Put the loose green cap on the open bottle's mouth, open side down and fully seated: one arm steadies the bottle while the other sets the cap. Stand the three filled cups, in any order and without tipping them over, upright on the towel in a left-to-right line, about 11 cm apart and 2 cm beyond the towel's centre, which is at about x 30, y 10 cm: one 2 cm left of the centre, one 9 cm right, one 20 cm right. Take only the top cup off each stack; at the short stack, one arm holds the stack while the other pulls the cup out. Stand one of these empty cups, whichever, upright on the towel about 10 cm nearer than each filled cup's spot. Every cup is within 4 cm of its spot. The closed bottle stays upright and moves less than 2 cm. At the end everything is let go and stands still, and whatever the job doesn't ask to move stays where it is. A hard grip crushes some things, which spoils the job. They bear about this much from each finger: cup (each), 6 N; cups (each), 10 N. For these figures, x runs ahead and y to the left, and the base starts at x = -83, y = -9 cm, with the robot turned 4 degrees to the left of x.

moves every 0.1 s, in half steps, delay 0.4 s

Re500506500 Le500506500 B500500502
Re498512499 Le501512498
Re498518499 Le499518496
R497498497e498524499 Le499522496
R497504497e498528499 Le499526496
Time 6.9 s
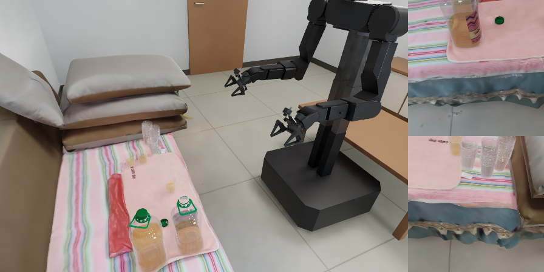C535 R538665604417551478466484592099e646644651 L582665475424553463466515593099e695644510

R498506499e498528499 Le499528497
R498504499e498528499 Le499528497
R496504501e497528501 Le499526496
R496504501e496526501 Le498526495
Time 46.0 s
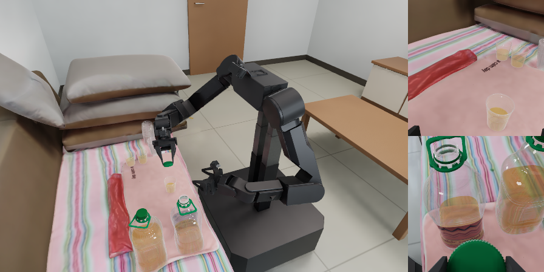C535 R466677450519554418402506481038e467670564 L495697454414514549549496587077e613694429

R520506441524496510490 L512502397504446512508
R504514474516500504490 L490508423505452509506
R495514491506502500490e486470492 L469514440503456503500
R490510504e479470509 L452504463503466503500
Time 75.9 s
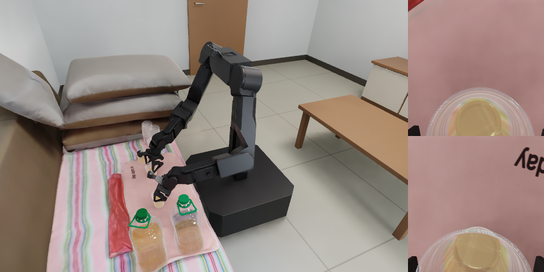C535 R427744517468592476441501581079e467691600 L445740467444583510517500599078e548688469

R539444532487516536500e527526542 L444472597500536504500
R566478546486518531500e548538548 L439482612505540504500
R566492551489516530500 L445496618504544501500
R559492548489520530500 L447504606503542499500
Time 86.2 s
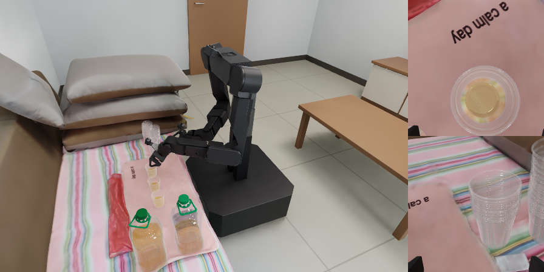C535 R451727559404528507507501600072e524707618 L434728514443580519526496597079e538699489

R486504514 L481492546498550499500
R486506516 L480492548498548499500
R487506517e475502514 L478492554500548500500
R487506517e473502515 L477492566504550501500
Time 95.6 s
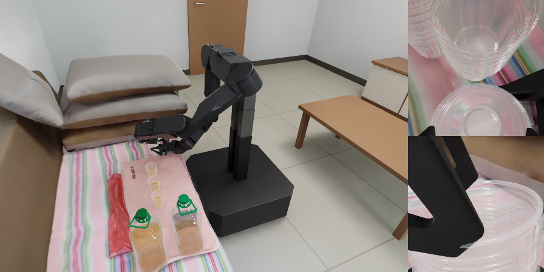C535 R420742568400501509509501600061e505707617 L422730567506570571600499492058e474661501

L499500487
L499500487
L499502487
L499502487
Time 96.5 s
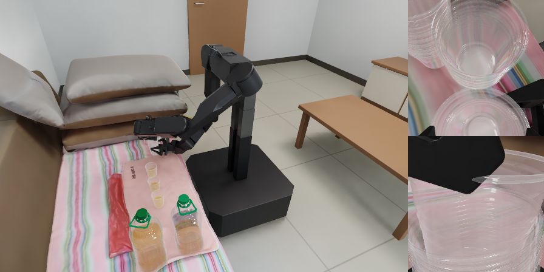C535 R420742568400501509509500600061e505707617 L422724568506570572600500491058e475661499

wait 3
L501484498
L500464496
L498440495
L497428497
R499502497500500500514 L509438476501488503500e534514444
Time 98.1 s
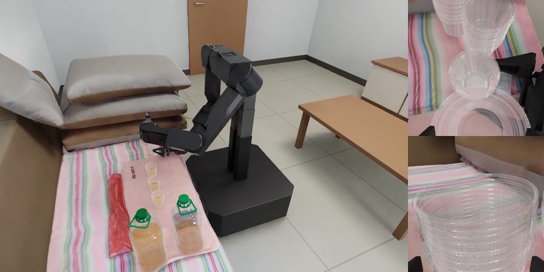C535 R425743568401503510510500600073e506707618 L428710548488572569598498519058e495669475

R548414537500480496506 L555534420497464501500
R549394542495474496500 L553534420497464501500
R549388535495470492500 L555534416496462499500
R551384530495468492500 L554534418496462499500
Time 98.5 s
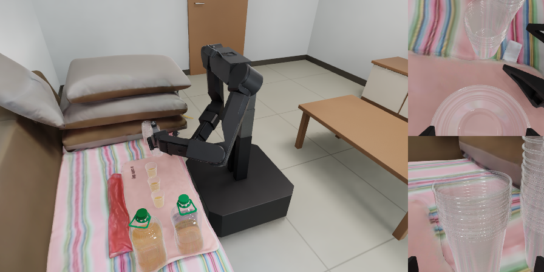C535 R437740568400508506506498600080e513707625 L438714531469572562588497547058e519676463

R552386532493470491500 L554536418496462499500e600508495
R559406537493472489500e495454600 L554536418498460499500e597506502
R564422539494472487500e512448600 L552536419498458499500
R554458539496480488500 L555536416497462497500
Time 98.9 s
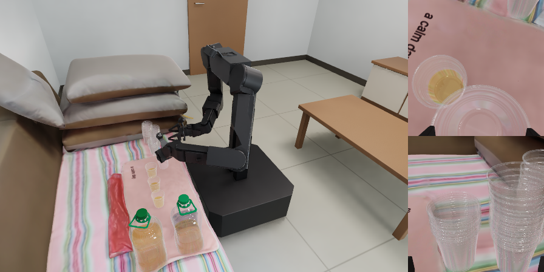C535 R447723577402517490489495599084e512702647 L447721513453573549571498570058e540678458

R534472528496482494500 L552532413496464499500
R515488512497490497500 L551532414494464498500
R509492503 L552532419495464496500
R503496497 L541530443499474497500
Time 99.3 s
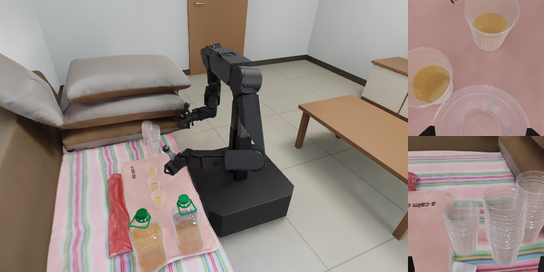C535 R459708585407525472470498596084e510693666 L457727495441574533547498588058e558678458

R501496496 L529530457499482497500
R501496496 L515536476499490497500
R501496496 L511546487
R499496497 L510546497
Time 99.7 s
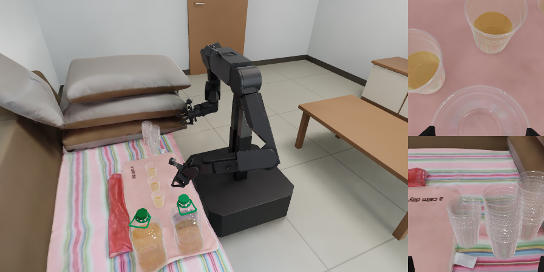C535 R462706588410526466465499594084e509689673 L466732478436575515523500597058e570675458

L507542503
L504530512
L501522515
L497514518502500501522
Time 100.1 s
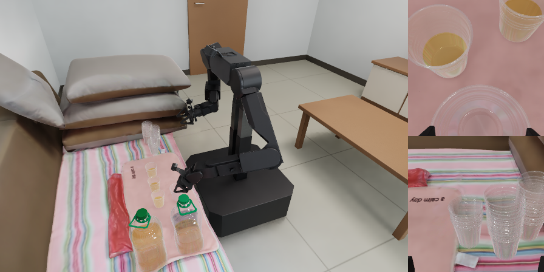C535 R462706587410526466465500594084e509689673 L468736472434575510516501599058e573675458

L497514518502500501522
L499516521503500499513
L499516519
L501512515
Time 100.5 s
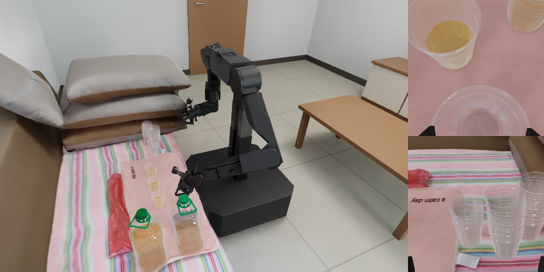C535 R462706587410526466465500594084e509689673 L469739471435576509516502599058e573675458

L501508503
L502508501
L511486498
L522464499
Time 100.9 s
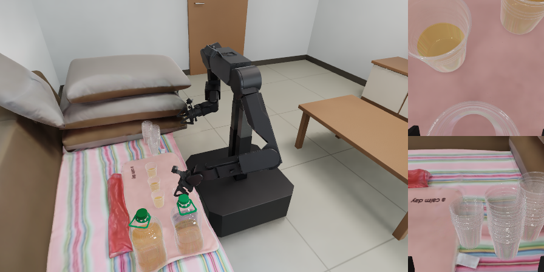C535 R462706587410526466465500594084e509689673 L468739473435575510516501599078e572676459

L522438508
L517420506499504504500
L488428543500510506500
L467448582498514506500e482532521
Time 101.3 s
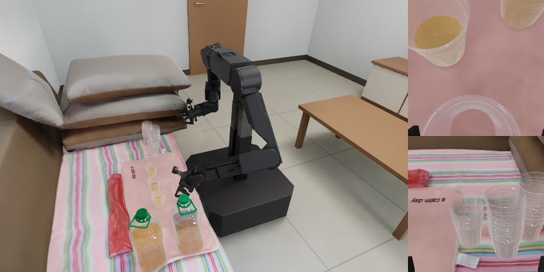C535 R462706587410526466465500593084e509689673 L470740474436576510516500599078e573676459

L448460611499516508500e460558538
L431456634508514512500
L435454629505516510500
L437454617503516510500
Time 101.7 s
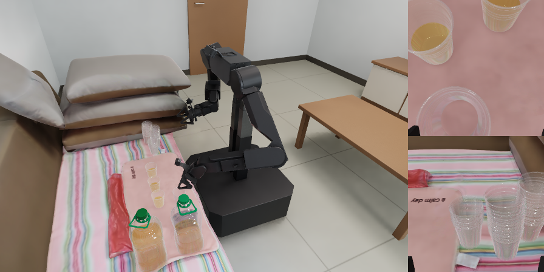C535 R462706587410526466464500593084e509689673 L473731479438578511519501598078e576674459

L441456619504516508500
L440454621504514508500
L440454621505514508500
L440454621505516510500
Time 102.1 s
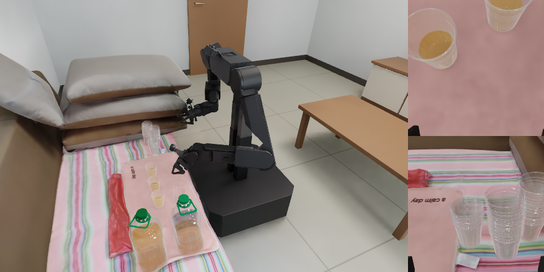C535 R462706587410526466464500593084e509689673 L464726502438576517527501596078e567685467

L442456615502514507500
L445460614502514505500
L444466616504514506500
L443474611500514504500
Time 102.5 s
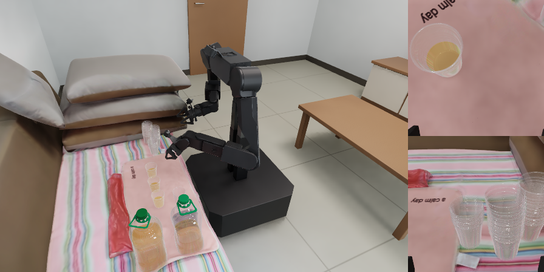C535 R462706587410526466464500593084e509689673 L453720525438575524536500593078e553694478

L445480612501514503500
L443482613501514503500e419508581
L445492607501512503500e426502577
L449500607502512501500
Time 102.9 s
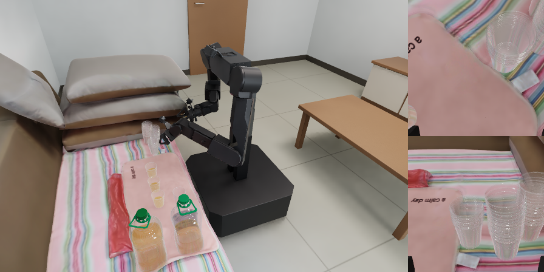C535 R462706587410526466464500593084e509689673 L444713548439573531545500589078e536700491

L460504579497510501500
L467504554497506501500
L481504523
L490502505
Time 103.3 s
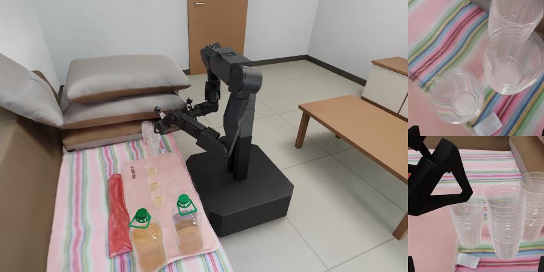C535 R462706587410526466464500593084e509689673 L434710571441571538553499585078e522701505

L493498495
L493496495e490496488
L493496495e490496488
L495500492
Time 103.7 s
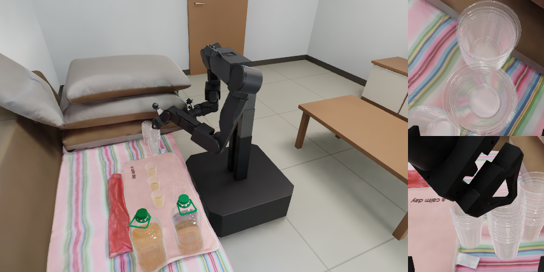C535 R462706587410526466464500593084e509689673 L430711581442572540556499583078e515699513

L498504493
L500504494
L500506494
L500506494
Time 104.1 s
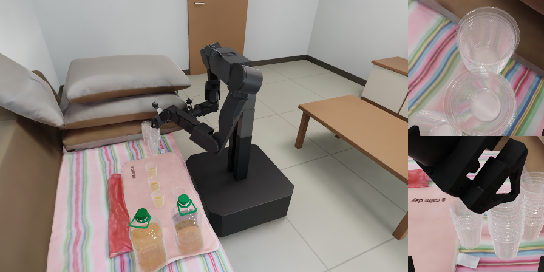C535 R462706587410526466464500593084e509689673 L429710581442571539557501582078e514699512

L500506494
L500504496
hold
hold
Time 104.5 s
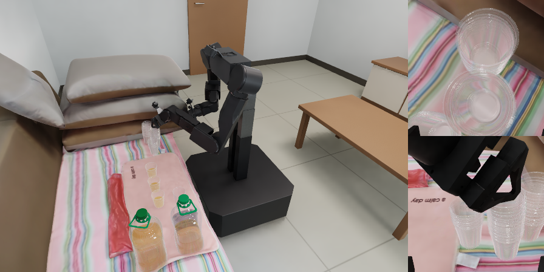C535 R462706587410526466464500593084e509689673 L429710581442571540557500582078e513699512

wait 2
L497512503512500502500
L493520506524500505500
L489542500517498500500
L489556502510496497500
L487552512504498495500e489498502
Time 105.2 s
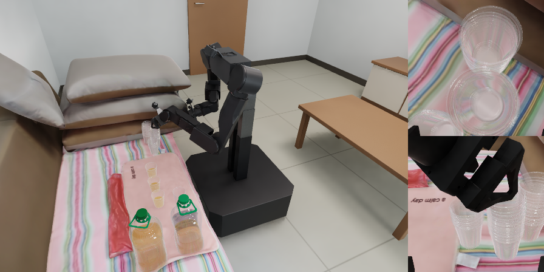C535 R462706587410526466464500593084e509689673 L428710581441569541557499582078e514699511

L487542519502500494500e479494505
L485528522
L483516517
L493508519
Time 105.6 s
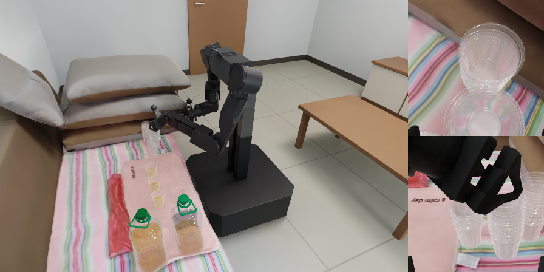C535 R462706587410526466464500593084e509689673 L425714582438562548556492582078e514699511

L498498523
L498494523502502501484
L499494521502502501484
L499496519502500501491
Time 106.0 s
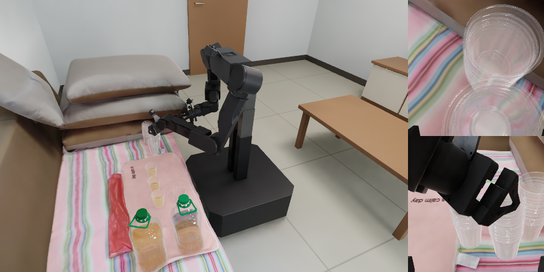C535 R462706587410526466464500593084e509689673 L423720582439564547556492583078e512698510

L500498517
L502498518e492500505
L502498511e493500502
hold
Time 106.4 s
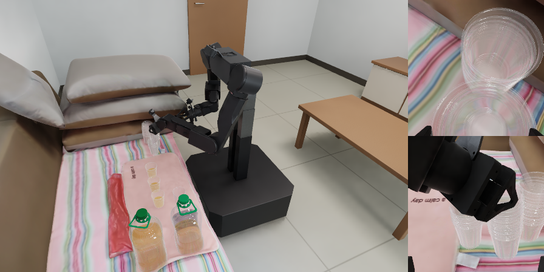C535 R462706587410526466464500593084e509689673 L422720583439563548556492582062e512698511

L495498496
L497498497
hold
hold
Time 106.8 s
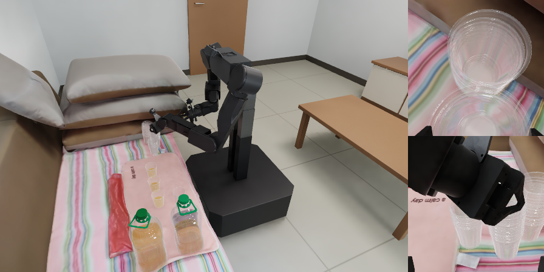C535 R462706587410526466464500593084e509689673 L423720586440564548557491582062e511697512

hold
hold
hold
L501504498
L499504497
L501504498
hold
hold
L500504500501500498494
L500504500501500498494
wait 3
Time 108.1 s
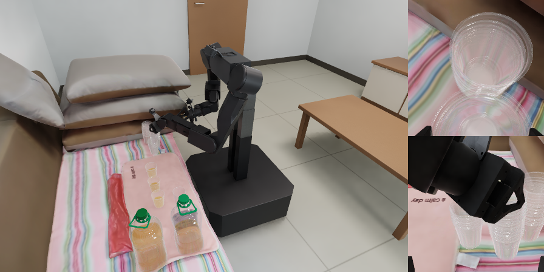C535 R462706587410526466464500593084e509689673 L422720586439563548556491582061e511697512

hold
L501492498
L500480496
L499472497
L497464497
L497476497e488494487
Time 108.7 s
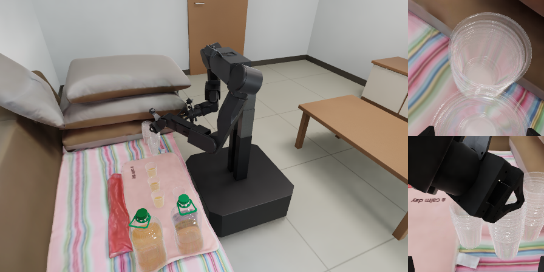C535 R462706587410526466464500593084e509689673 L423720586440563548556491582059e511697512

L498486499e492496488
L501500496
L505508493
L505510493
